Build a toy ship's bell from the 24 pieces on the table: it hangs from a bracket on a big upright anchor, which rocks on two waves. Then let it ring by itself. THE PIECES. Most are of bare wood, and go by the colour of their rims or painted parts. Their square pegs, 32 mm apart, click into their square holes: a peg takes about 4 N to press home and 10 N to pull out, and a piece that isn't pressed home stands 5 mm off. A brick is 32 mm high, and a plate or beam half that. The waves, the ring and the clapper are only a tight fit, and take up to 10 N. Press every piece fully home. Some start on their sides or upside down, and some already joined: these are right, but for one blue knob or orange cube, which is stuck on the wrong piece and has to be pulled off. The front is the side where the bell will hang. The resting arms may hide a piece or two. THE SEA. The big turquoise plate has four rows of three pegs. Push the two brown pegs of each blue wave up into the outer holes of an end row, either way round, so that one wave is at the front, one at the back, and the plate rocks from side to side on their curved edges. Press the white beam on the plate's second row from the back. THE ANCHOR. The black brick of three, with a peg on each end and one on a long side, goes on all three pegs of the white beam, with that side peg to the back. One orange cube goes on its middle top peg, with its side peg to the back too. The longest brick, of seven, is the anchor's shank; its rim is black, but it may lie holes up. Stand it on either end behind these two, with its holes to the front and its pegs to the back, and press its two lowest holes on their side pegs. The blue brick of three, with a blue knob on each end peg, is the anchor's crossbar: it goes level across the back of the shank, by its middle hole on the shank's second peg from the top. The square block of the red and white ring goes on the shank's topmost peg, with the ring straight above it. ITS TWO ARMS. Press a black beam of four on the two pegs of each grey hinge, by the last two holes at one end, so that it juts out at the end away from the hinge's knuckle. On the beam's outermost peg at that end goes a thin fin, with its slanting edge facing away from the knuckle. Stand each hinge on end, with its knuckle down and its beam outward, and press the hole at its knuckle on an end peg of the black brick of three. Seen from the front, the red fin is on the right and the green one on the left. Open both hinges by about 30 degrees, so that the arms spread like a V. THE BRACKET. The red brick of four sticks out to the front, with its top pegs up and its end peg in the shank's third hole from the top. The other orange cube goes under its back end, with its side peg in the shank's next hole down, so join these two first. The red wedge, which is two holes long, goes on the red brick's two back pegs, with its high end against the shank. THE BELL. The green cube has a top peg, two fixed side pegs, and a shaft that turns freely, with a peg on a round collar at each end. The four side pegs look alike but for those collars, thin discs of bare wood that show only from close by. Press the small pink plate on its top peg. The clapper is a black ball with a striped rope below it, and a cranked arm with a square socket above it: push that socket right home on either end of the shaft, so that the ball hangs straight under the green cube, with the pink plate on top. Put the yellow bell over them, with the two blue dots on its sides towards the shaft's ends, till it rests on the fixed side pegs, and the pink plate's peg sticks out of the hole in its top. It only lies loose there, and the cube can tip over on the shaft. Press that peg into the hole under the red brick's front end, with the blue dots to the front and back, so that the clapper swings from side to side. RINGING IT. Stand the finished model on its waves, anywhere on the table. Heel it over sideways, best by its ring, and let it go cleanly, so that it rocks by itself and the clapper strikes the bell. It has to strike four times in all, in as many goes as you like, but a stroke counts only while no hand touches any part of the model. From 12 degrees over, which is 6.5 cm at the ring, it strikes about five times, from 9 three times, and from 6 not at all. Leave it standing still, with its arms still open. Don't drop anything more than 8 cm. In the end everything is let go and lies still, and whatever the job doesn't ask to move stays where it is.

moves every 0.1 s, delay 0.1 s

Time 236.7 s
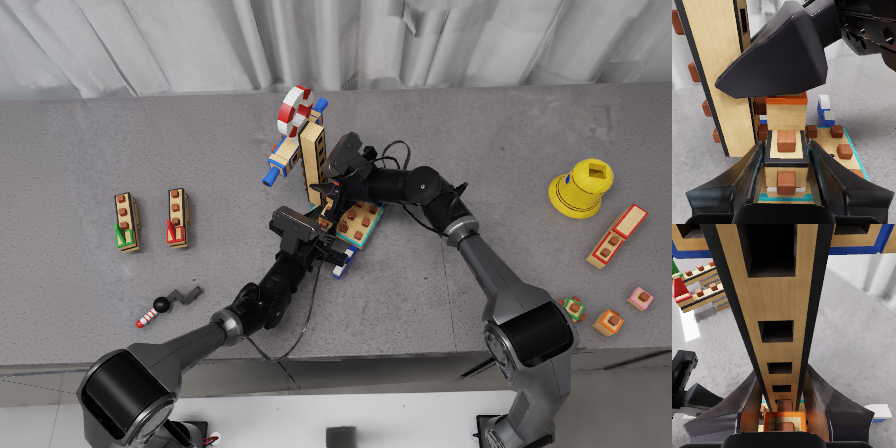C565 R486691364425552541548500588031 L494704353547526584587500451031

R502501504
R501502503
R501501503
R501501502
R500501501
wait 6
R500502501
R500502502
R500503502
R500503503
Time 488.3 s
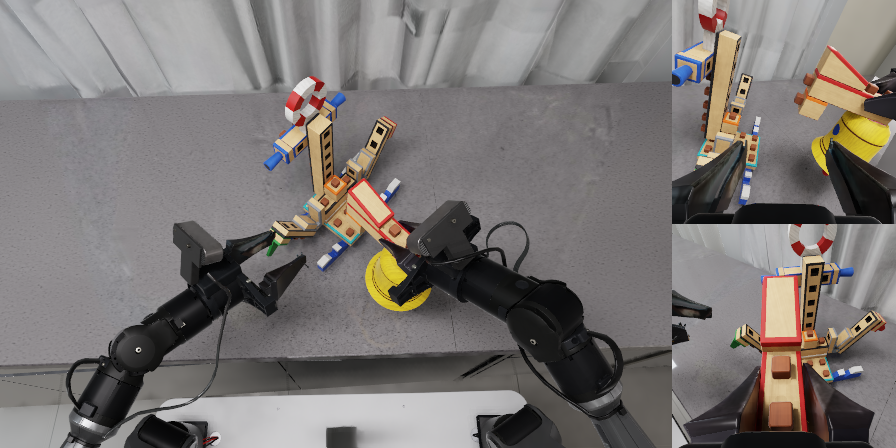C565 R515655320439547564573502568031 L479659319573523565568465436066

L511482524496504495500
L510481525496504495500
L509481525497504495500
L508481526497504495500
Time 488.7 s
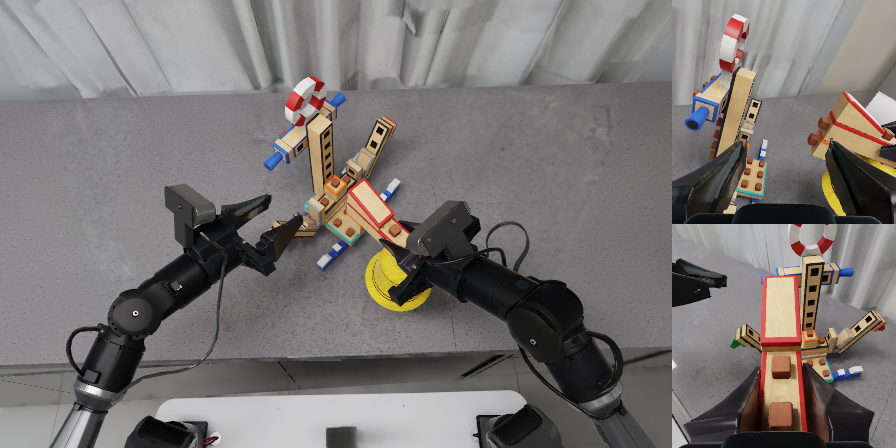C565 R515655320439547564573502568031 L478651330570519569570464438066

L508483524498504496500
L507489524500504500500
L507495525502505504500
L509505523504505510500
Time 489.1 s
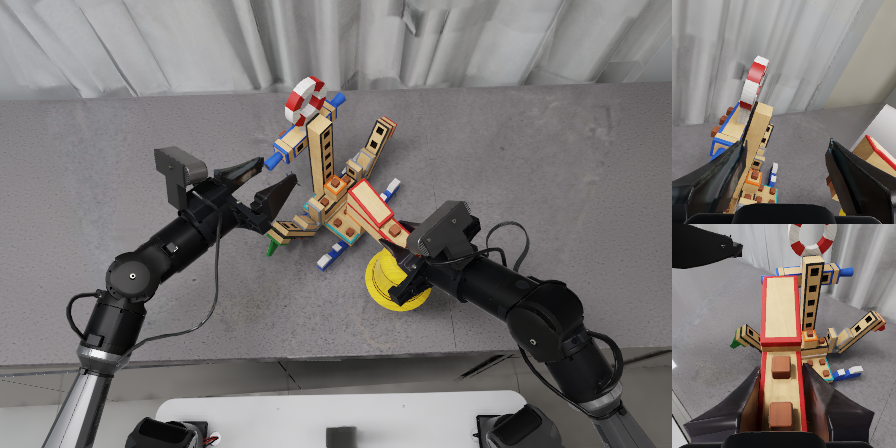C565 R515655320439547564573502568031 L476644342567516573572465441066

L511513520506505515500
L511517516507505518500
L511516513507505517500
L512512508505505514500
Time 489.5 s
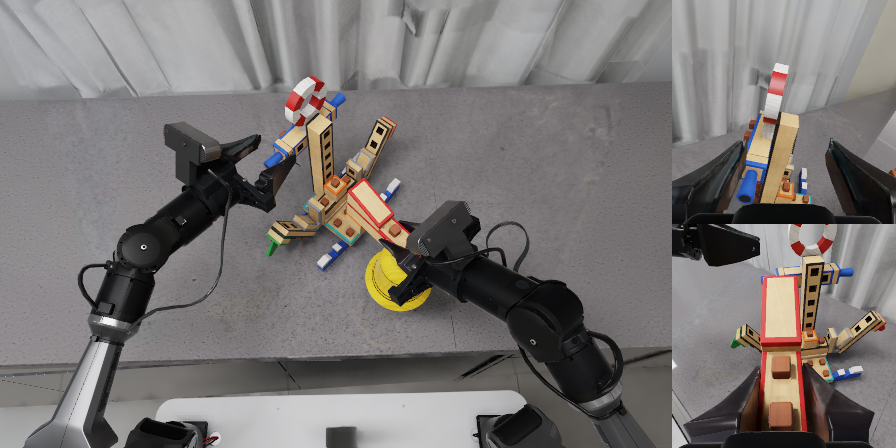C565 R515655320439547564573502568031 L475647352563520575578482440066

L513510505503505510500
L514507502502506506500
L514506501501506504500
L514505500501505503500
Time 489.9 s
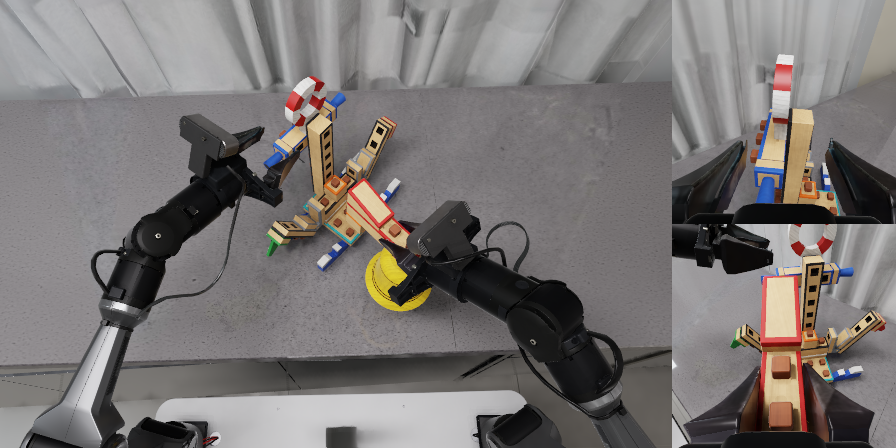C565 R515655320439547564573502568031 L475650356560524576579496439066

L514503499500505503500
L513503499500505503500
L513503498500505503500
L512503496499505501500
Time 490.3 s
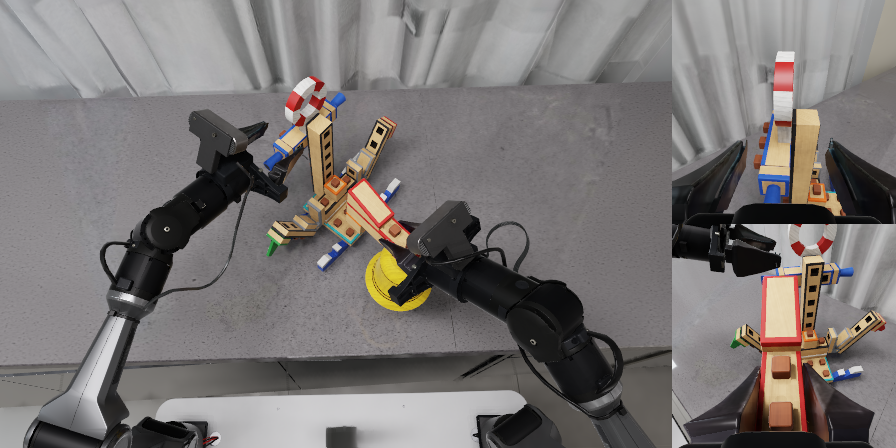C565 R515655320439547564573502568031 L477651359559525577579501439066

L511501493499505500500
L510500492499505500500
L510499491498505499500
L510499491498505499500
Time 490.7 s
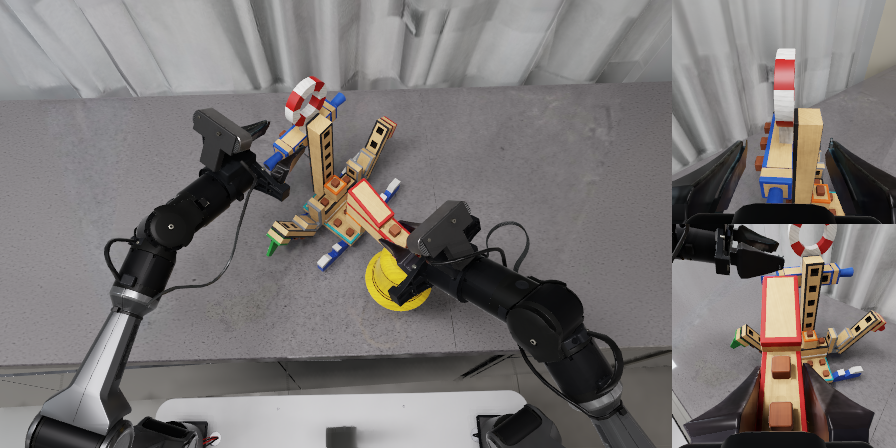C565 R515654320439547564573502568031 L477652360559525577579502439066

L510499491498505499500
L509501491498505499500
L507501493498504499500
L504500495
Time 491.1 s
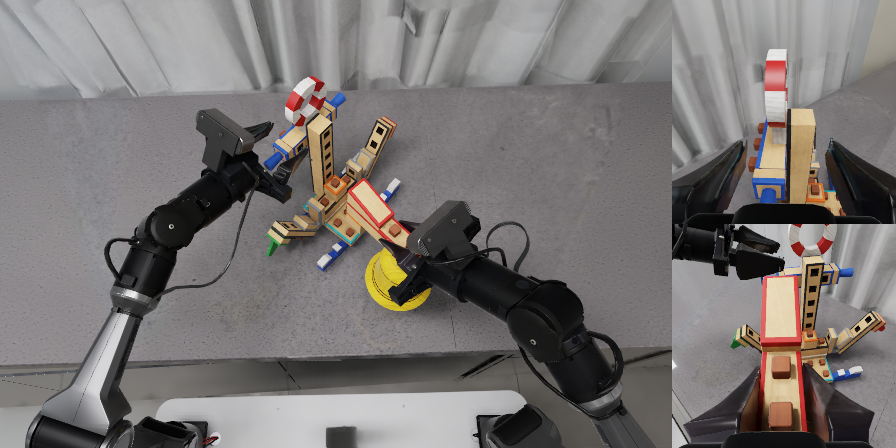C565 R515654320439547564573502568031 L479652359561526575577502437066

L502499497
L501499499
hold
hold
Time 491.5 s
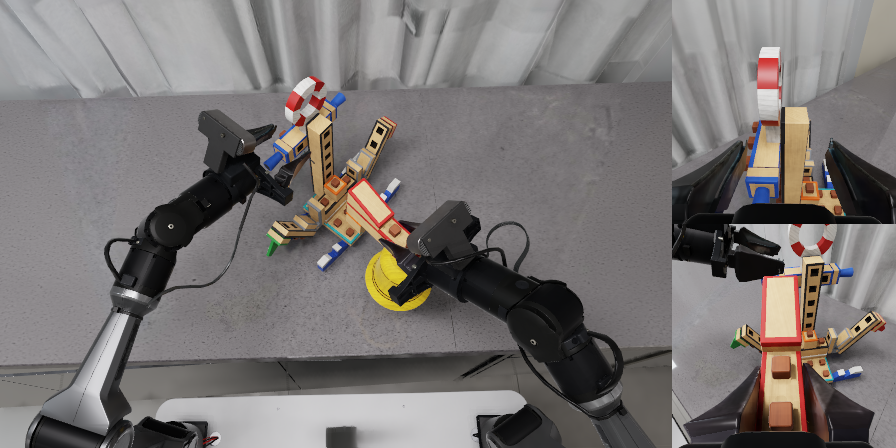C565 R515654320439547564573502568031 L479652358562526574576501435066

hold
hold
L506501506
L512503512
L516505518
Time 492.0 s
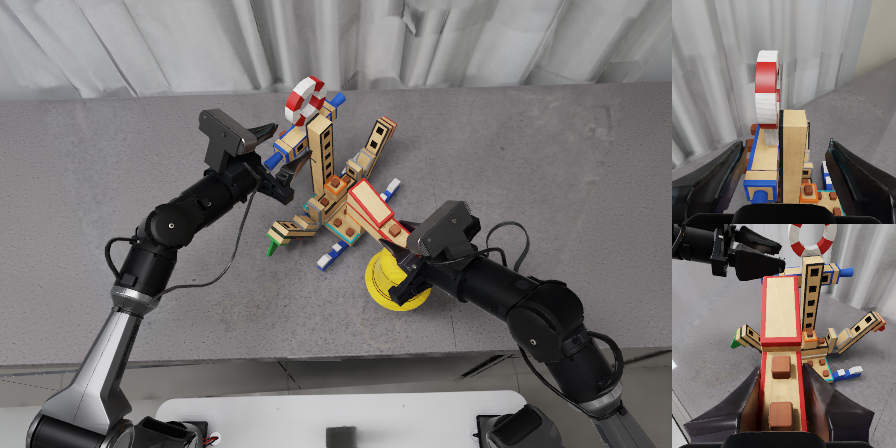C565 R515654320439547564573501568031 L481652358563526573576501435066

L514508521
L508506517
L506505515
L505502513
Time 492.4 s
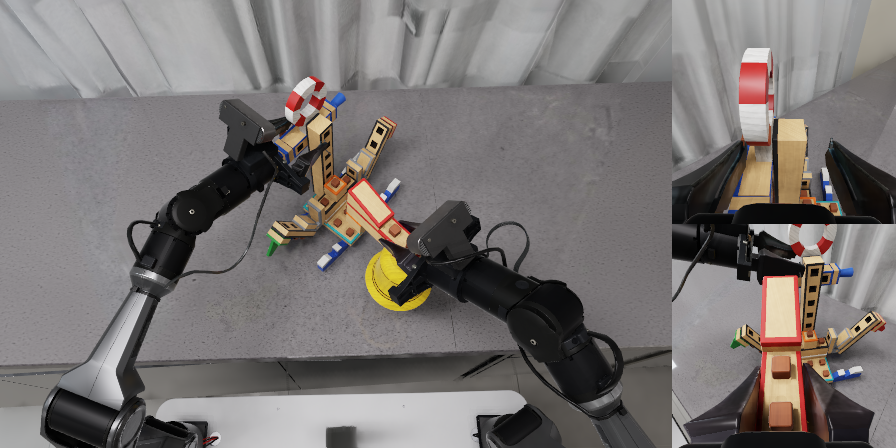C565 R515654320439547564573501568031 L486654364564526572575500434066

L505501512
L504501511
L502500508
L501500508
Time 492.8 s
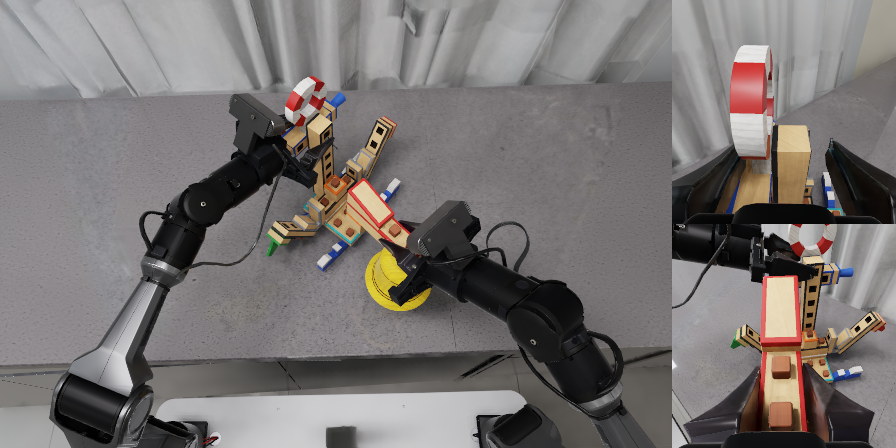C565 R515654320439547564573501568031 L489655367564527572575499434066

L501499508502498501500
L501499508502498501500
L500498506502498500500
L499497505502498500500
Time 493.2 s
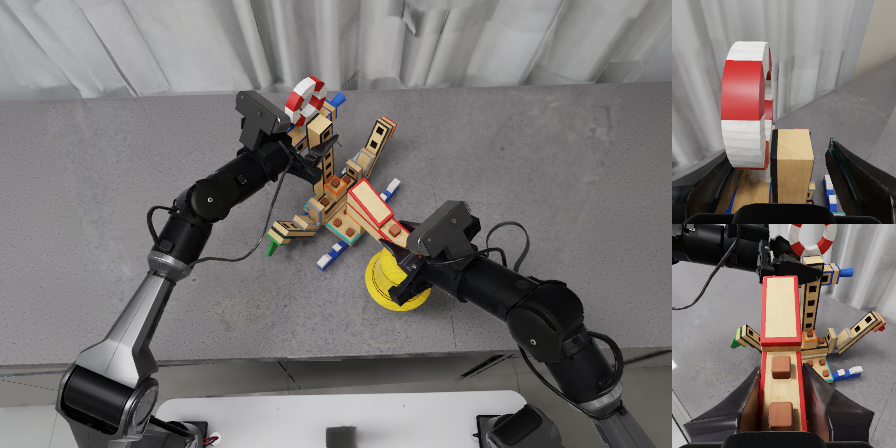C565 R515654320439547564573501568031 L490656369564527572575500434066

L497496504502498500500
L497495503
L497495502
L497495502
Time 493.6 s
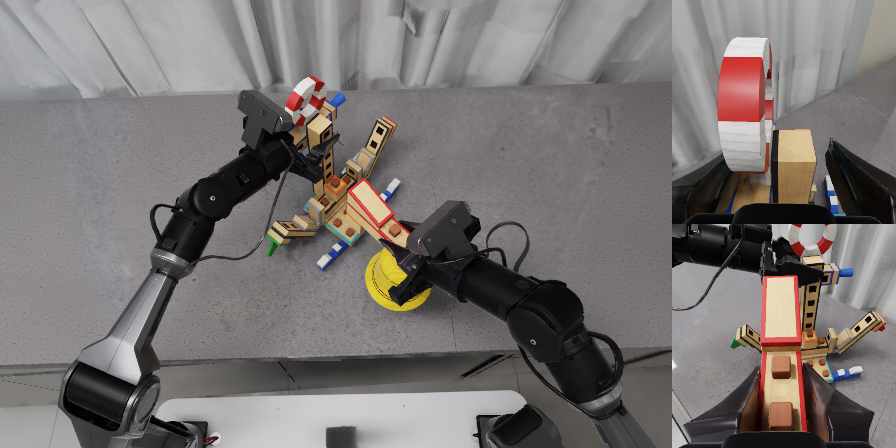C565 R515654320439547564573501568031 L491657369564527572575500434066

L496495502502498500460
L497496501502499500460
L498497500502499500460
L499497499501500501460
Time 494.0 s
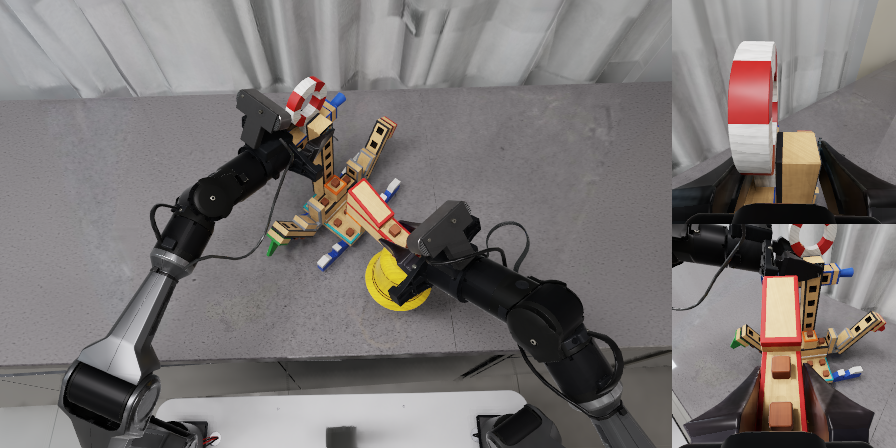C565 R515654320439547564573501568031 L490656370563526573576500435048

L499497499501500501460
L499497499501500500460
L499498499
L499498499
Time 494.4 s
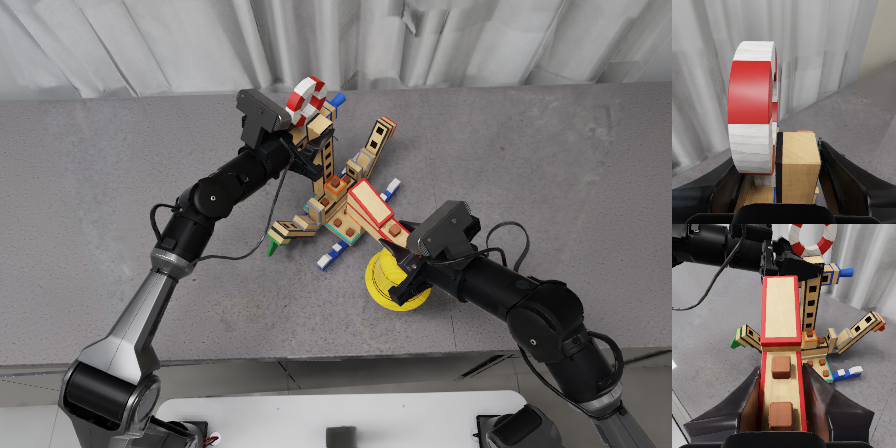C565 R515654320439547564573501568031 L490656370563527573576500435048

L499498499
L499498500
L499498500
L499498500
L499498500
hold
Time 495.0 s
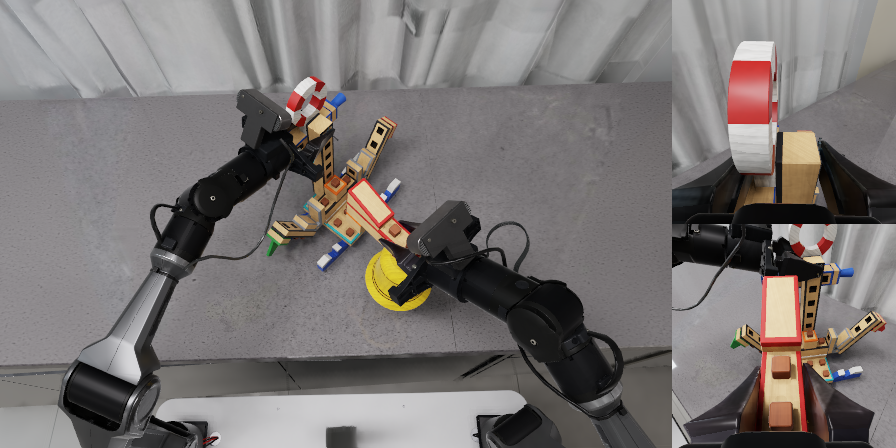C565 R515654320439547564573501568031 L490656370563526573576500435048

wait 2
R500510512500498499490
R500519524500497499490
R499524529500496498490
R498531533499496498490
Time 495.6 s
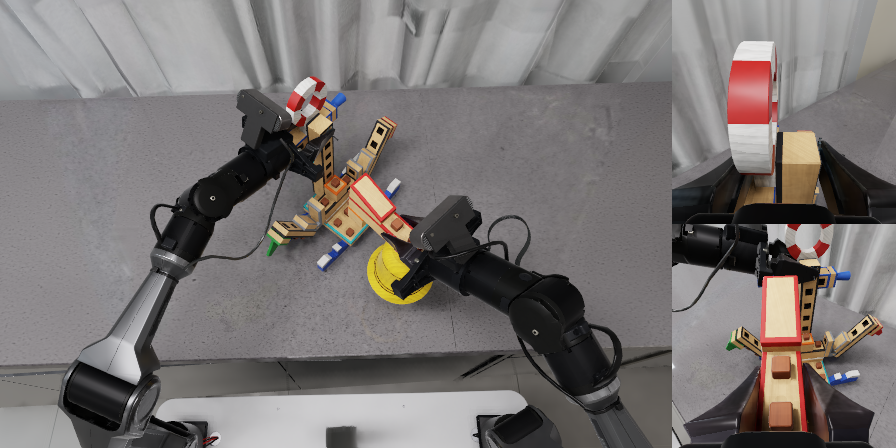C565 R516656323439546564572500569031 L490656370563526573576500435048

R498533534498496499490
R499531533498495500490
R499529531498495500490
R498527527498495501490
